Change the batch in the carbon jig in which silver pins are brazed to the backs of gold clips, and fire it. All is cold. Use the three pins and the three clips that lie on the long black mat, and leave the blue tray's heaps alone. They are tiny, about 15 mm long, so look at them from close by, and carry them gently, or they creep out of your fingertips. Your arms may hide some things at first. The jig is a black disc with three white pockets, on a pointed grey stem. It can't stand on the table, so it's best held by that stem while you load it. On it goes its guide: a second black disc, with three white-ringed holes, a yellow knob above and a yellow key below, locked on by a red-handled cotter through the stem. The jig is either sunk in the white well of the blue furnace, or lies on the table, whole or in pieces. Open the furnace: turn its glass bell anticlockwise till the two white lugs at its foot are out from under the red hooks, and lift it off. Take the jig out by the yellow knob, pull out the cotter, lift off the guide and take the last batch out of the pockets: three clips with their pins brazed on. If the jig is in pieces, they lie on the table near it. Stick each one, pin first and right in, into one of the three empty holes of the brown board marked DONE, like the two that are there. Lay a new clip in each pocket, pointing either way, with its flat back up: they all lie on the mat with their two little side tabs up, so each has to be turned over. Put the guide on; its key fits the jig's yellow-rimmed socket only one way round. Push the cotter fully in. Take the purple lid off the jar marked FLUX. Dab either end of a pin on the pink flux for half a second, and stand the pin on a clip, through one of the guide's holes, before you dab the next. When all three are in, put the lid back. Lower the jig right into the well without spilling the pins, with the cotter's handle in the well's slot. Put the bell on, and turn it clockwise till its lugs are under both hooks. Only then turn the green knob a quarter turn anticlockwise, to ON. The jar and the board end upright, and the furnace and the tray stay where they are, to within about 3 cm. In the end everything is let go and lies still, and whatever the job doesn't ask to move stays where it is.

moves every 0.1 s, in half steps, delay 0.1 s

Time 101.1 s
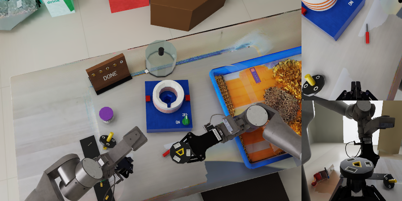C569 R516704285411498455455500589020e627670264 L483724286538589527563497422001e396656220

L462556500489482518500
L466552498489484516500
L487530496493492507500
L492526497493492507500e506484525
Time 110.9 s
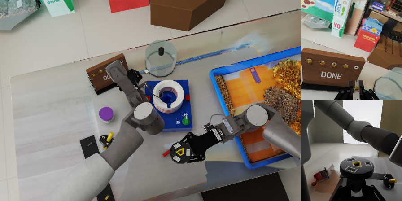C569 R516704285411498455455500589020e627670264 L477721365471546584585472545012e445681252

L497498520500494498500
L497496518500494498500
L495498515500494498500
L495498515501494496500
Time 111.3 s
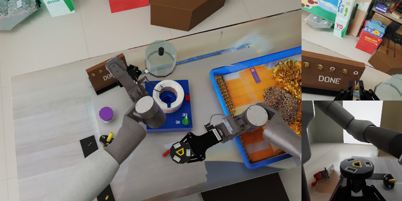C569 R516704285411498455455500589020e627670264 L476721369467547582582471549012e450679254

L495498515
L498498510
L499498504
hold
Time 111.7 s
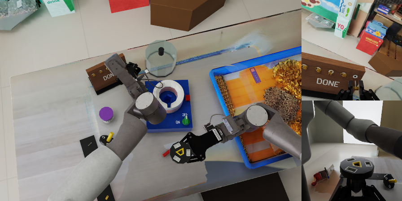C569 R516704285411498455455500589020e627670264 L475721371466547582581470551012e452679255

L500496502
L500496502
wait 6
L497500504500500500490
L495502507
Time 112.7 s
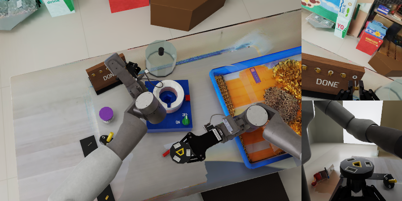C569 R516704285411498455455500589020e627670264 L475721372466547582581470551012e452678255

L494504509
L494504509
L497502504
hold
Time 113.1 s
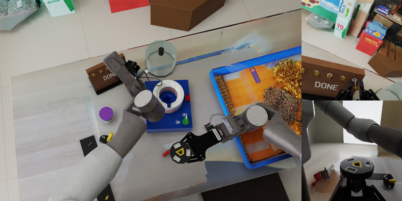C569 R516704285411498455455500589020e627670264 L474721373466547582581469551012e453678256

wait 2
L498502502
L497504504
L497506506
L497504508
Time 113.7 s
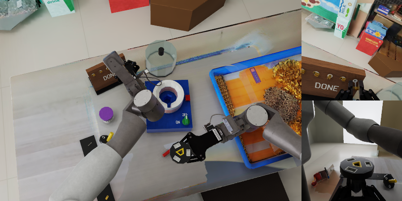C569 R516704285411498455455500589020e627670264 L474721374466547582581470551012e453678256

L497502504
hold
hold
hold
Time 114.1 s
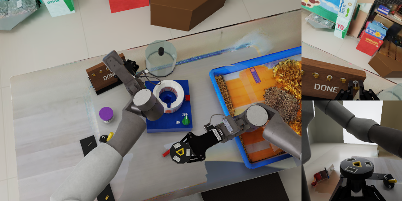C569 R516704285411498455455500589020e627670264 L474722375466547582581470551012e453677256

L497502504
L497502506
L497500504500500500514
L500500502500500500508
L500500500500500500505
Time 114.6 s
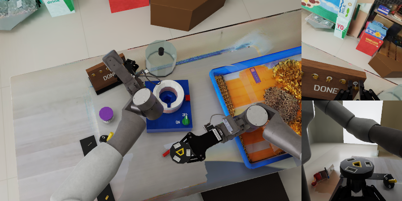C569 R516704285411498455455500589020e627670264 L473722375466547582581470551013e454677256

hold
hold
hold
L503498496
L506496491
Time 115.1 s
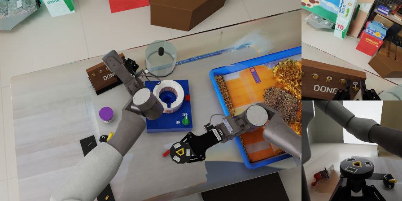C569 R516704285411498455455500589020e627670264 L473722375466547582581469551020e454677256

L506502489
L508512489
L508516489
L508516489
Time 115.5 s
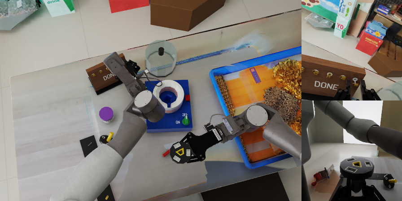C569 R516704285411498455455500589020e627670264 L475723373466547582581469551020e453678255

L505510493502500500481e496498501
L503504496502500500481e495494503
L500498500502502502491
hold
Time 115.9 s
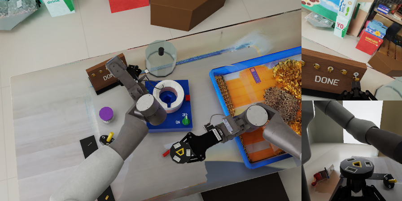C569 R516704285411498455455500589020e627670264 L476724372467546582581469550000e453678255

hold
hold
L497500506
L494498511
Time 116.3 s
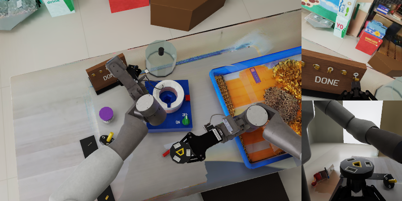C569 R516704285411498455455500589020e627670264 L476724372467546582581469550000e453678255

L492498509
L495496507
L494496509
L494496511
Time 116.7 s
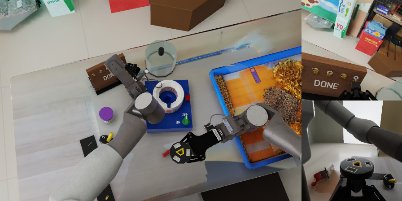C569 R516704285411498455455500589020e627670264 L475724373467546582581469550000e453678256

L494498511
L497498508
hold
hold
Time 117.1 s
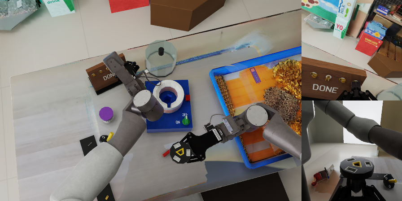C569 R516704285411498455455500589020e627670264 L474724375467546582581469550000e454677257

hold
L504496490
L510492479
L506494463491514503520
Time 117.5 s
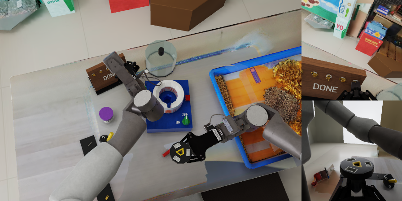C569 R516704285411498455455500589020e627670264 L474723374467546582581469550000e452677256

L499500447485530504520
L488500441483534505516
L490498441483534505500
L496494442483536503500
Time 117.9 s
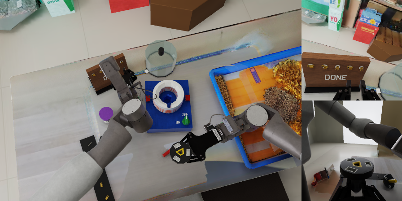C569 R516704285411498455455500589020e627670264 L474723364481554582590476537019e436677250

L490494441485534504500
L489494443485534504500
L492494442483534505500
L487494443483534505500
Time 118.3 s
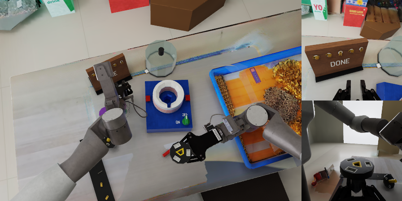C569 R516704285411498455455500589020e627670264 L473723352500564577597482515019e421674243

L489494443485534506500
L485496443485534506500
L488496441483534505500
L484498440485534508500
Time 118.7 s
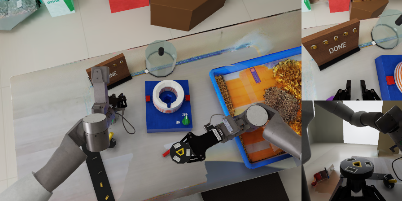C569 R516704285411498455455500589020e627670264 L472722340516574566599485492019e410667237

L486498441485534508500e469476470
L486502439484534509500e472478473
L488500441486532510500
L486500441488534512500
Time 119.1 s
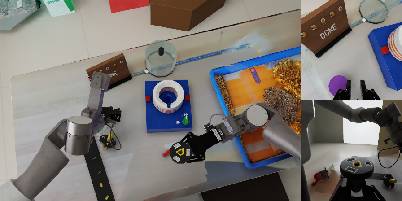C569 R516704285411498455455500589020e627670264 L470723328527582551594488469019e403662231

L486502439488534512500
L484506437488534512500
L484508437488534512500
L484508437487534514500e485446495
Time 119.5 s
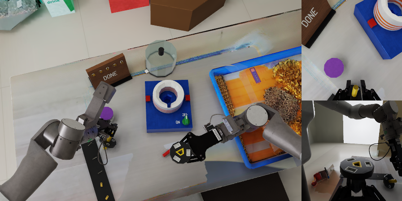C569 R516704285411498455455500589020e627670264 L468723317531587538586491450019e400656228

L486508437487534516500e486440500
L482508436491534519500
L483510434491534517500
L485512433491534517500
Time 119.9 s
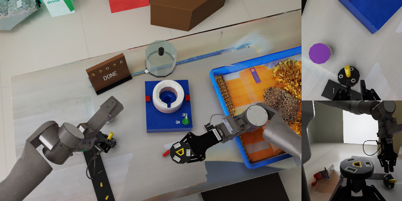C569 R516704285411498455455500589020e627670264 L465725302528594521570495428019e397645228

L485514433491534517500e498444502
L487514431491534517500e499442506
L483514434493534519500
L487514433493536519500
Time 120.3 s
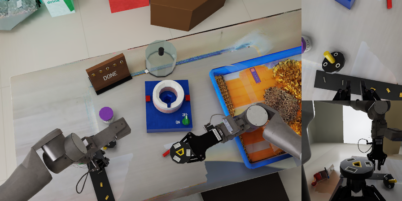C569 R516704285411498455455500589020e627670264 L462728288521597509551497414019e396636228

L489514433493536517500
L490516439493532517500
L491518448495528515500
L493514458496522511500e513466518
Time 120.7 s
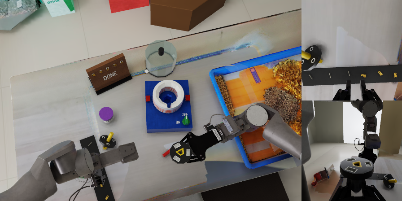C569 R516704285411498455455500589020e627670264 L460731276509600501530498405019e397630230

L496518473498516510500e514474523
L494522487500514510500
L498522488501510508500
L500518490499508506500
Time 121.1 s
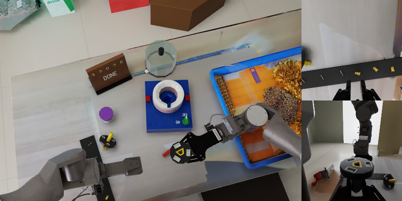C569 R516704285411498455455500589020e627670264 L459734272503600499520499402019e399626233

L500516490499508506500
L499516492501508506500
L497518493501506504500
L500518490499506504500
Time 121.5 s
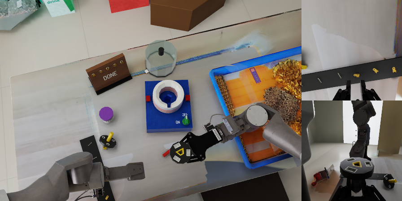C569 R516704285411498455455500589020e627670264 L459738270498600500514500401019e401627236

L499510494e510496512
L501504496e507492509
hold
hold
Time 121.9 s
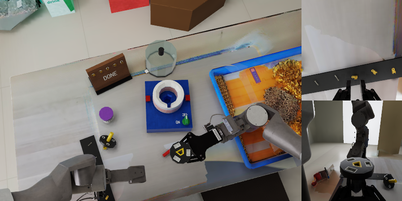C569 R516704285411498455455500589020e627670264 L459739269497600500512500401019e402627238

hold
L500510502500496500500
L502518502500492500500
L502520500500492500500
L502516500500494500500
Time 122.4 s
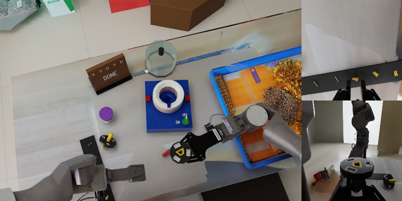C569 R516704285411498455455500589020e627670264 L458741270497600500515500401019e402629238

L502514500
L502514500
L500514500
L500510500e507494509
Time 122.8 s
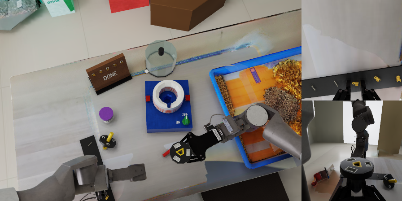C569 R516704285411498455455500589020e627670264 L459744270497600500517500402019e403632239

L500506500e507490507
L498506500500500500494
L498506500500500500494
L498506500500500500490
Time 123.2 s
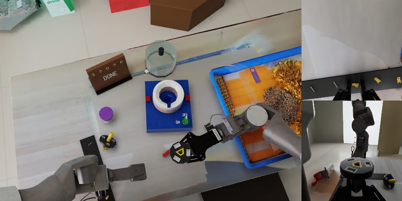C569 R516704285411498455455500589020e627670264 L459745270497600499518500402016e403631240

L498506502500500500492
L498504502500500500493
L498504502500500500495
L498504502502500500495
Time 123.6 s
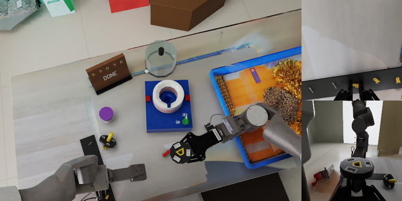C569 R516704285411498455455500589020e627670264 L459745270497600499518500402012e403631240

L498504502502500500504
L498504500
L496504499
L496504499
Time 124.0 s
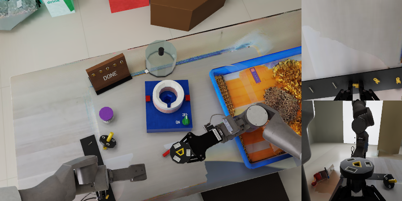C569 R516704285411498455455500589020e627670264 L459745270497600500518500402012e403631240

L498504500
L498504500
L496504499
L496504499
L498504500
L498504500
L496504499
L496504499
L498504500
L496496499
L496488499
L498474500
L500462500
L505460507504494490500
L510462512507488481500
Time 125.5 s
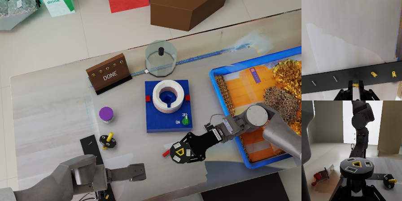C569 R516704285411498455455500589020e627670264 L459740270498600500518500402012e402628237

L512476514510484475500
L514486515511482471500
L514496515511482469500
L514500515511482469500
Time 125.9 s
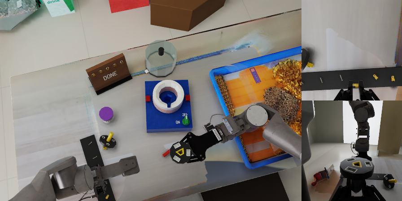C569 R516704285411498455455500589020e627670264 L462735273516598508529503404012e396629226

L514502513511482469500
L512502512511480469500
L512504512511480469500
L512504512513482472500
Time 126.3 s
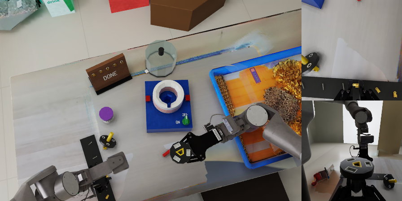C569 R516704285411498455455500589020e627670264 L465735276536591520542504409012e391634214

L510506512513482472500
L512506512513482472500e494532452
L510508512515482472500e497532459
L512506514517482472500
